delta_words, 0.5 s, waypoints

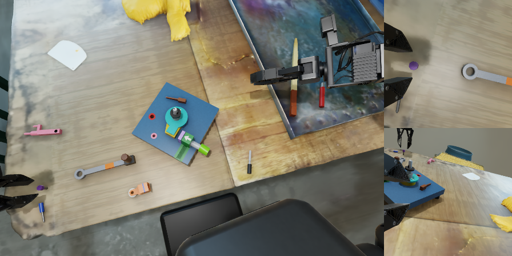R 187 538 329, -87 48 10, 49 82 31, 35. L -484 653 23, 21 97 13, 49 1 -87, 41. Camera 709, 0 95 32, 100 0 0

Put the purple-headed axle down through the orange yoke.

R right 0 tipaway 0 open 1 L right 5 down 14 away 2 tipaway 0 close 1
